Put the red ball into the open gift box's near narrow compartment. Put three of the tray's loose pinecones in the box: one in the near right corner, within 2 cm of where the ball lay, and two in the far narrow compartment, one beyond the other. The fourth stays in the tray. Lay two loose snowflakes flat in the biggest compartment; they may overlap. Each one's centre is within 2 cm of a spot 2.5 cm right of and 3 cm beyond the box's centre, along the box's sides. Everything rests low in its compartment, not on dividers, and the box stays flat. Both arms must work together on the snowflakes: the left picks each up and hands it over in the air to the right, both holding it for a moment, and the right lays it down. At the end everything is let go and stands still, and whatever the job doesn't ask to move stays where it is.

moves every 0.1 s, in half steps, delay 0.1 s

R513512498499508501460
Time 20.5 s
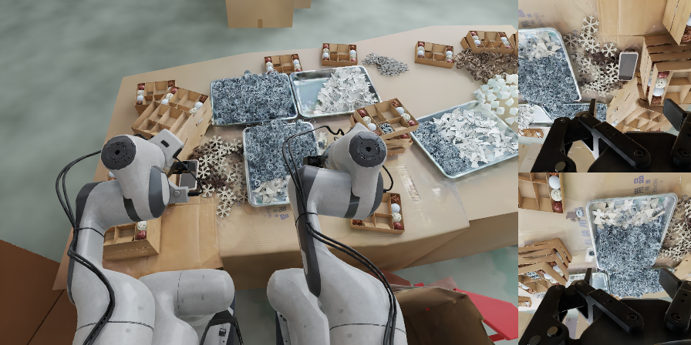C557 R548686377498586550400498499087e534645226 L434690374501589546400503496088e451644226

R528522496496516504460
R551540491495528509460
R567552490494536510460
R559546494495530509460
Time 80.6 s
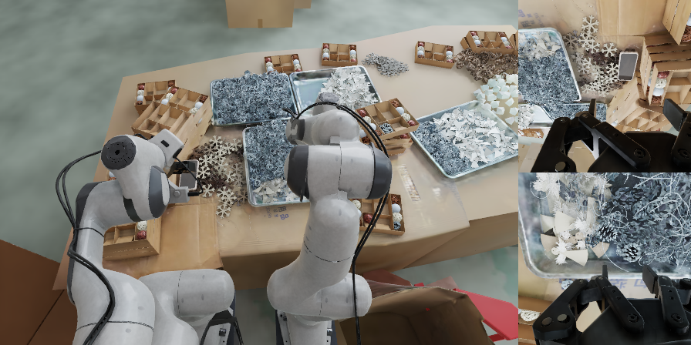C557 R557761435501600501490499600050e540632335 L434690374501589546400503496088e451644226

R479488530497498503500
R482492524
R486498519
R487502515
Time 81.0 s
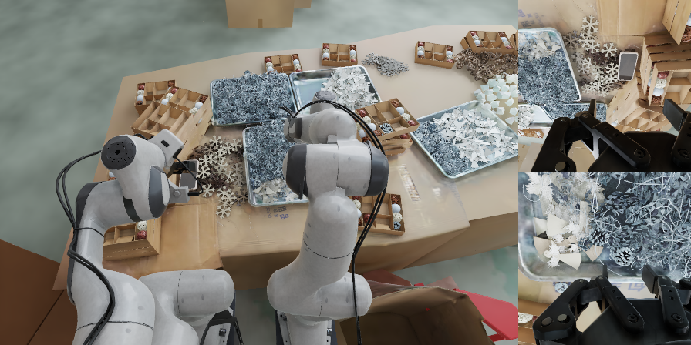C557 R555762438501600501489499599050e540634337 L434690374501589546400503496088e451644226

R490498515
R490494515
R488488516
R488486516
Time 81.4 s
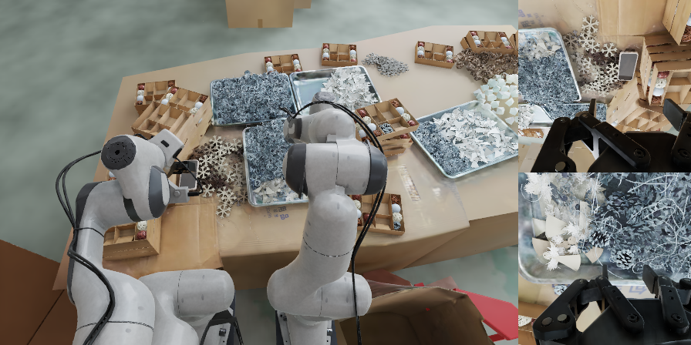C557 R555764438501600500489500599050e540634338 L434690374501589546400503496088e451644226

R488484516
R490484515
R491488510
R495492506
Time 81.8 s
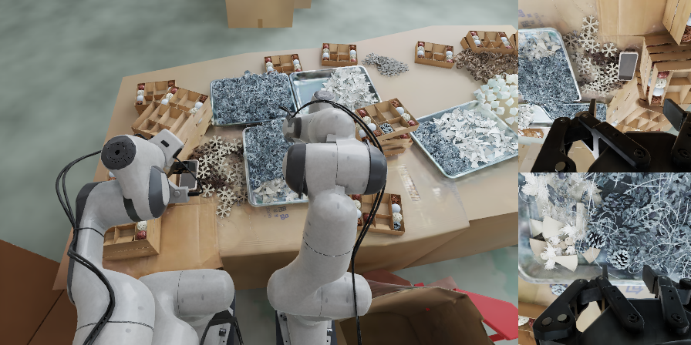C557 R554763439501600501489499599050e540635338 L434690374501589546400503496088e451644226

R497496500
R500500500
hold
hold
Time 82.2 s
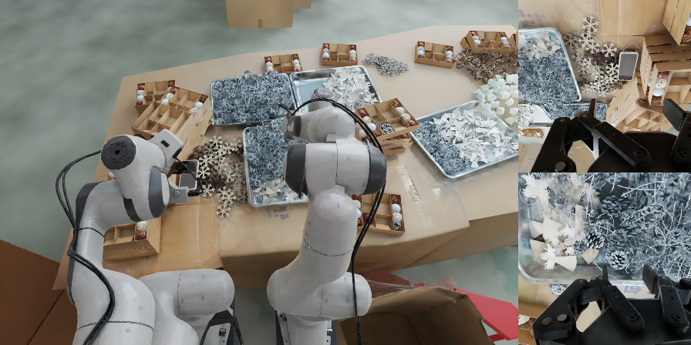C557 R554762440501600500489500599050e540635338 L434690374501589546400503496088e451644226

hold
hold
hold
hold
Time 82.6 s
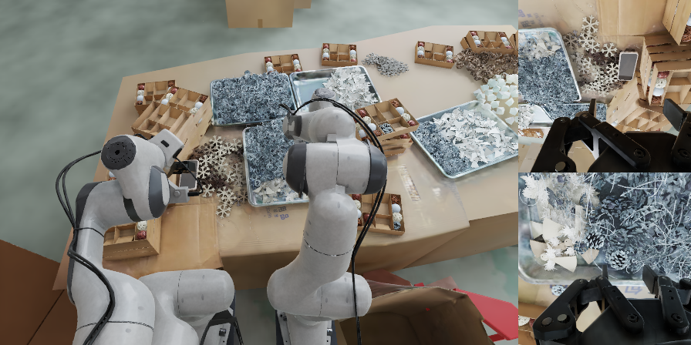C557 R554762440500600500490500599050e540635339 L434690374501589546400503496088e451644226

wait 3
R501512499
R501526499
R501536499
R500542500
R502540504
R502538507
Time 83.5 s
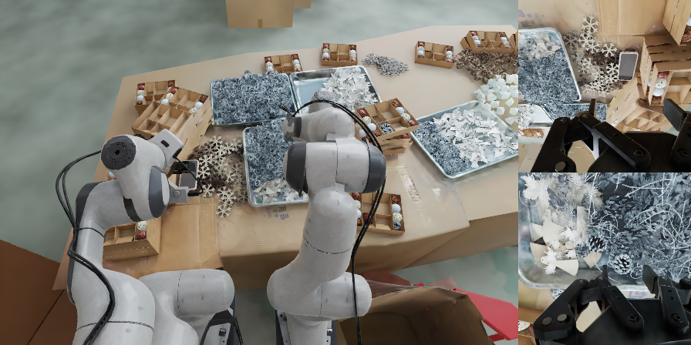C557 R554766439500600498490502599050e540636340 L434690374501589546400503496088e451644226

R502526507
R502524507
R502522507
R502520507
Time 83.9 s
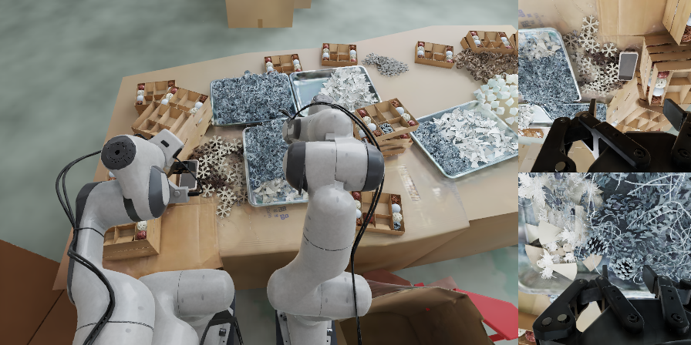C557 R554770438500600498490502599050e540638342 L434690374501589546400503496088e451644226

R502522507
R502524507
R502524507
R502520507
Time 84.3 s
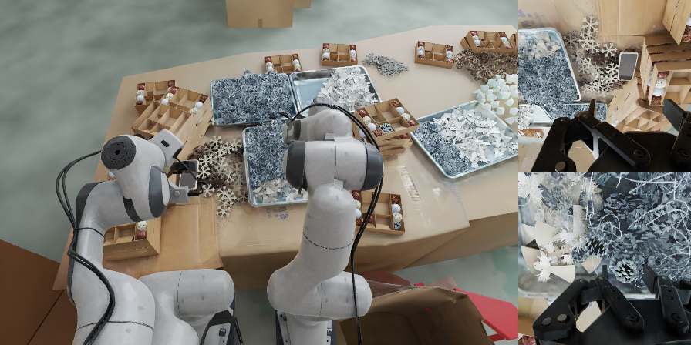C557 R554773438500600498490502600050e540639343 L434690374501589546400503496088e451644226

R502514507
R502508507506498500500
R502504507506498500500
R502504507506498500500
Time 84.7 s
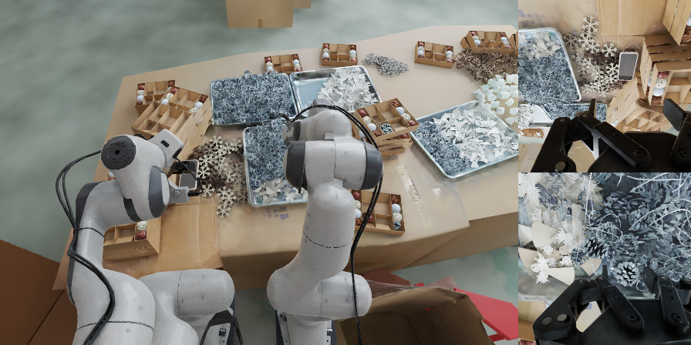C557 R554774438500600498490502600050e540640344 L434690374501589546400503496088e451644226

R502504504
R500504500
R500504497
R500502494
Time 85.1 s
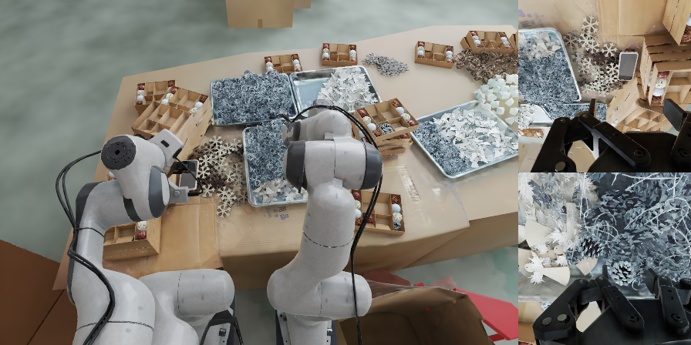C557 R554775440500600500490500599050e540640344 L434690374501589546400503496088e451644226

R500500494
R500498497
R500496497
R500496497
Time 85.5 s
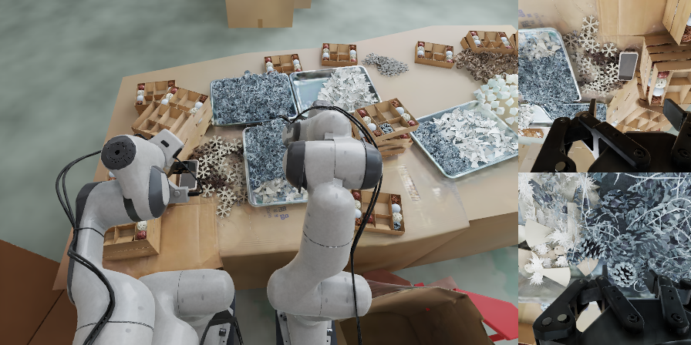C557 R554775439500600500489500599050e540640344 L434690374501589546400503496088e451644226

R500496497
R500496497
R500496497
R500496497
R500496497
R500496497
R501496499
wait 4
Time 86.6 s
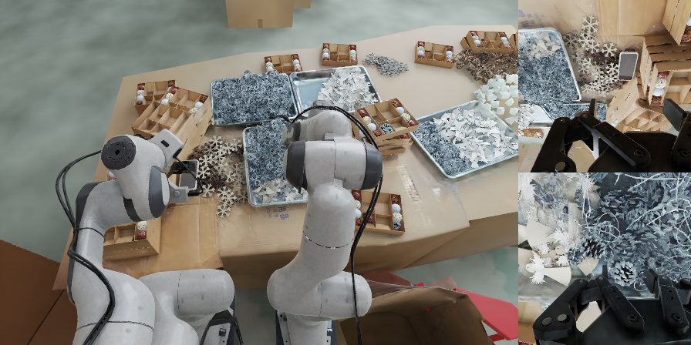C557 R554775439500600500490500599050e540640344 L434690374501589546400503496088e451644226

hold
R500500500500500500460
R500500500500500500460
R500500500500498500460
R500500500500498500463
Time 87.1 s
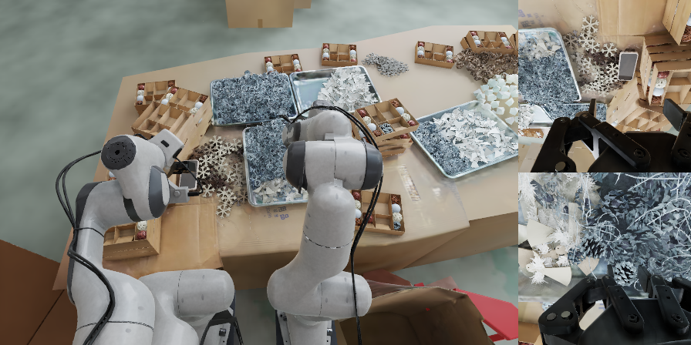C557 R554775439500600500489500599034e540640344 L434690374501589546400503496088e451644226

R500500500500500500468
R500500500500500500468
R500500500500500500468
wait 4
R500478500
R500456500
R506426490
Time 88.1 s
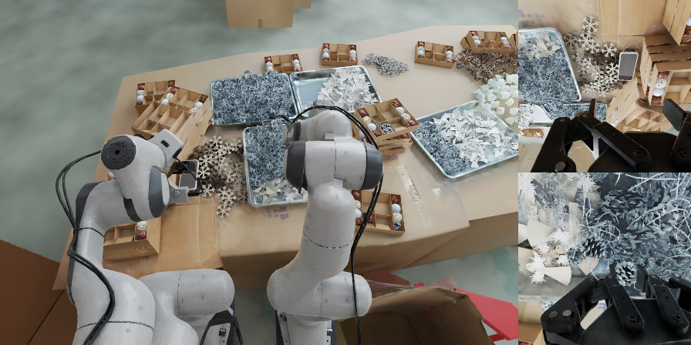C557 R554774439500600501489499599032e540639343 L434690374501589546400503496088e451644226

R514406475
R531424447
R544448427
R549476415
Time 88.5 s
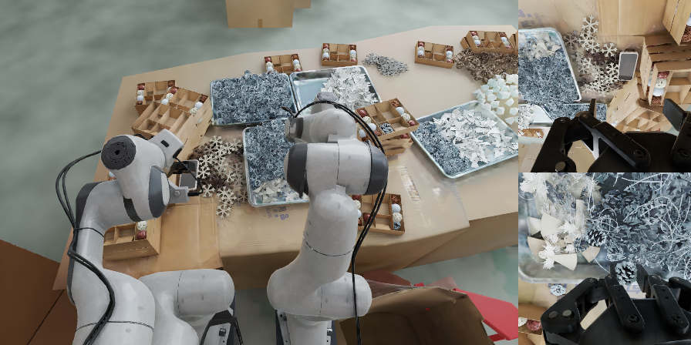C557 R557763438500600502489498599032e540634337 L434690374501589546400503496088e451644226

R553492408
R553498411
R551498419
R551496422
